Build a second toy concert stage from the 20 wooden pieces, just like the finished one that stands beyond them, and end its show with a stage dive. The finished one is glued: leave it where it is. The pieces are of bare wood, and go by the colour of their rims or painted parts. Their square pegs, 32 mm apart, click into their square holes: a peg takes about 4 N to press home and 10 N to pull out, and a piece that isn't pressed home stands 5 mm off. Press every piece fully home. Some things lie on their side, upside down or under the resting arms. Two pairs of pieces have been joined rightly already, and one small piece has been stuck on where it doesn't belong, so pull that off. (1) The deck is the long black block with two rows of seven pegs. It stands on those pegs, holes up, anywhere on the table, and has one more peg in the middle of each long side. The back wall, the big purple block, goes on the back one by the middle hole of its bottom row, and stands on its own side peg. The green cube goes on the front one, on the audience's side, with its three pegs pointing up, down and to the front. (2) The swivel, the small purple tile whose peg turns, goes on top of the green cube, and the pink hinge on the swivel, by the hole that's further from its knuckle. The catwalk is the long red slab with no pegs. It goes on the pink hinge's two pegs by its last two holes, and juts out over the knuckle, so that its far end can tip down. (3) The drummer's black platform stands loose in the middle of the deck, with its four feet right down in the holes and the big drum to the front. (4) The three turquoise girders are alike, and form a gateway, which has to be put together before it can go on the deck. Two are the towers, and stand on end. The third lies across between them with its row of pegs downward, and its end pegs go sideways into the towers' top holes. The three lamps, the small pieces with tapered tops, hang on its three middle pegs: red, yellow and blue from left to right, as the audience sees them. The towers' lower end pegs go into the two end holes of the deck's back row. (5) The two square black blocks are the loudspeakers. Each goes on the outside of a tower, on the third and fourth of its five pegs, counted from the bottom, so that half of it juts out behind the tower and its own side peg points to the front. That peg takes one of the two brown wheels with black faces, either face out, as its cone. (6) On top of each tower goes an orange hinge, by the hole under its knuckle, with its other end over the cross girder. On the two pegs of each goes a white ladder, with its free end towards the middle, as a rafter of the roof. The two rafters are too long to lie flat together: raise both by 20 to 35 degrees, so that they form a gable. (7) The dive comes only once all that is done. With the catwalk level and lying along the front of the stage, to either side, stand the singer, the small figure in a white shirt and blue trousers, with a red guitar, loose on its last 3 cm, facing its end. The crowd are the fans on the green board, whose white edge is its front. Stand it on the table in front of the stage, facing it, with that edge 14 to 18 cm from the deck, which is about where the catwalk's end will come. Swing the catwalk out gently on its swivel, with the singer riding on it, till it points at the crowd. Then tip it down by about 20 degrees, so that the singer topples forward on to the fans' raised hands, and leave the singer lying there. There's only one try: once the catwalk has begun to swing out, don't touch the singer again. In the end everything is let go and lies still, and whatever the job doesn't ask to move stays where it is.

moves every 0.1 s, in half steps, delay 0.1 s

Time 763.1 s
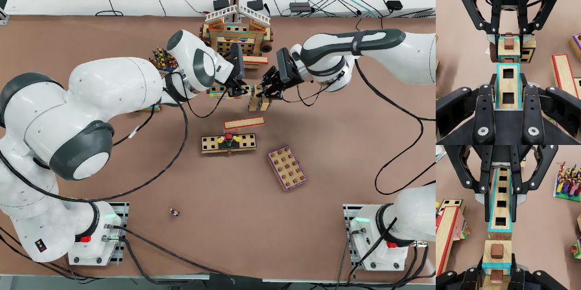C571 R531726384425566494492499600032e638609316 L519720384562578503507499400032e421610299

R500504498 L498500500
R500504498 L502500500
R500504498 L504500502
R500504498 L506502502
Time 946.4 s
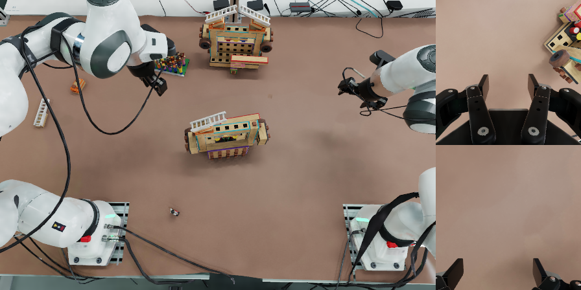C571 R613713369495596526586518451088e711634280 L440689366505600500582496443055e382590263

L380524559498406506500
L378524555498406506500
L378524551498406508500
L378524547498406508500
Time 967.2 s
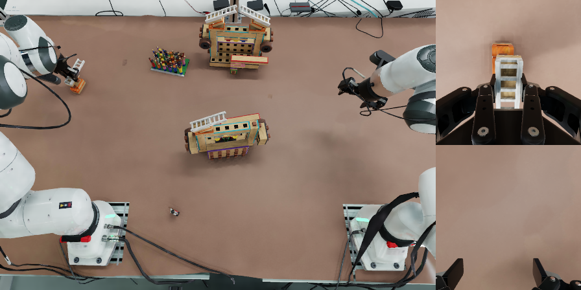C571 R613713369495596526586518451088e711634280 L333748413494599510404491527032e369610318

L510502482510502498490
L514498480510504498490
L516496476510504496490
L516500478508504496490
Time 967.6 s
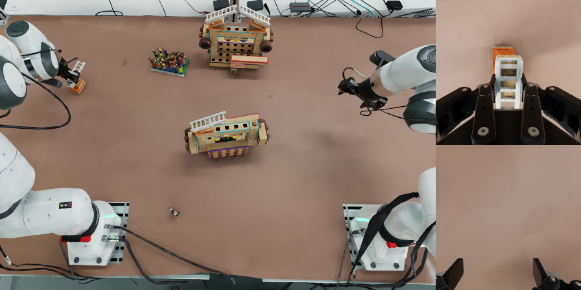C571 R613713369495596526586518451088e711634280 L334749412493599513404489527032e369610318

L514502482506504496490
L510504486504504496490
L508504490504504496490
L508504492504504496490
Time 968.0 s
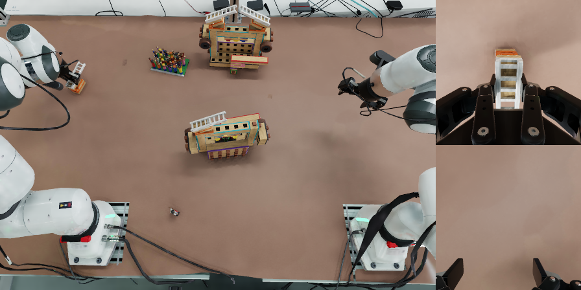C571 R613713369495596526586518451088e711634280 L334749410492599514404489527032e369609317

L508504492504504496490
L508504492504504496490
L508504492504504496490
L508504490504504494490
L508504492504502494490
L506504492
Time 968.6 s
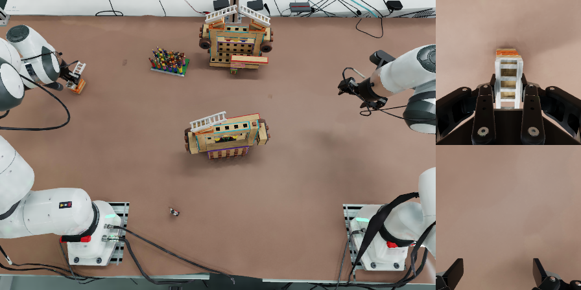C571 R613713369495596526586518451088e711634280 L335749410493599516404489527032e369609316

L506504492
L506504494
L504504494
L504504494
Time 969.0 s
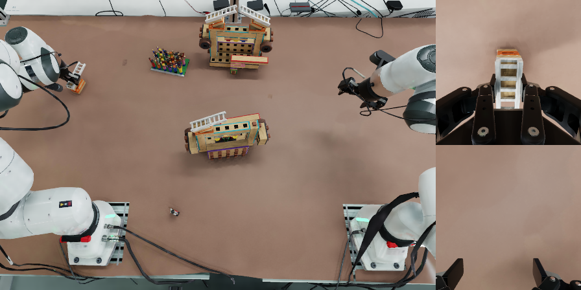C571 R613713369495596526586518451088e711634280 L335749410494598517404490527032e368609316

L504504494
L504504494
L502504496
L502504496
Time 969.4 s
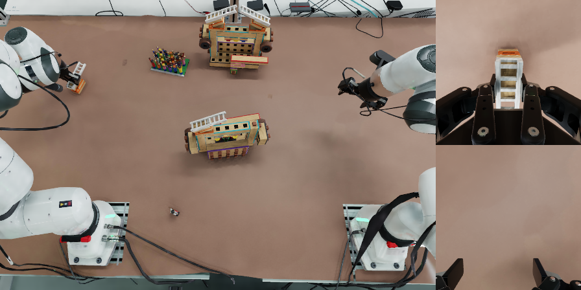C571 R613713369495596526586518451088e711634280 L335749410495598517404490527032e368609316

L500504498
L500504498
L500504498
hold
L500504498
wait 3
L500504498
hold
L500504498
L500506500
L498506502
L496506506
L494506508
L494506512
L492506514
L490506518
L488506520
L488506524
L486508528
L484508530
L484508530
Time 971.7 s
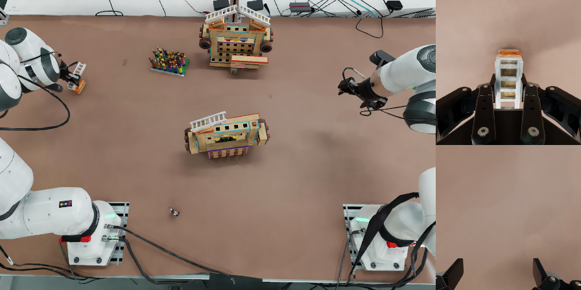C571 R613713369495596526586518451088e711634280 L335749410495599516404491527032e368609316

L484508530
L484508530
L484506530
L484506530
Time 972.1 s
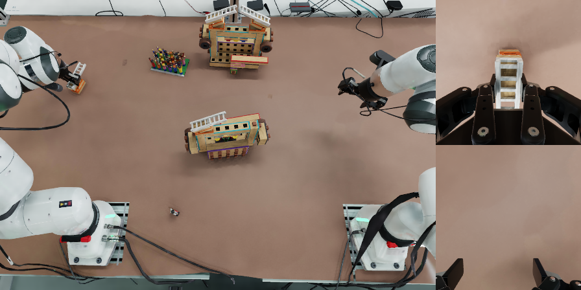C571 R613713369495596526586518451088e711634280 L335749410496599515404492528032e368609316

L484506530
L484506530
L486506530
L486506528
L486508528
L486508528
L486506528
L486506528
L486508528
L486508528
L486506528
L486508528
L486508528
L486504528
L484502530
L484502532
L482502534
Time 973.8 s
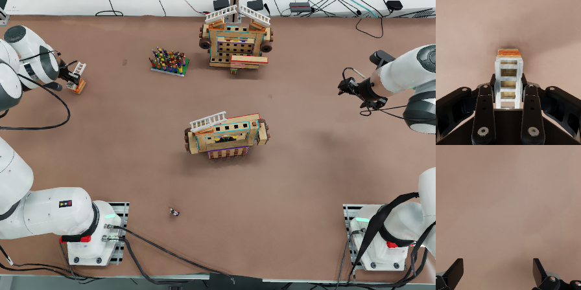C571 R613713369495596526586518451088e711634280 L335749410496599515404492528032e368609316

L482504536
L482506536
L484506532
L486508530
